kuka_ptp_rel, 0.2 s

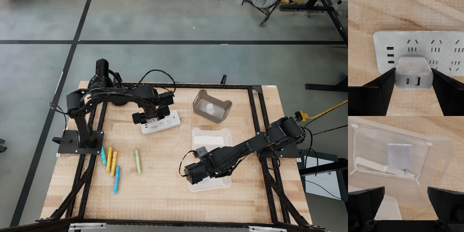R joints 23 110 91 -65 6 92, -137 -98 109, 6 12 -99, -36 93 9, 67. L joints 20 107 79 -62 2 -88, 105 136 79, -2 0 -100, 30 -95 -1, 47. Camera -262 26 923, 43 0 -90, 2 -100 1

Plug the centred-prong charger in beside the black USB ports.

R: PTP_REL {A1 1.20, A2 -0.64, A3 -0.78, A4 -1.52, A5 -3.06, A6 3.73}
R: GRIP(67.7)
L: GRIP(1.5)
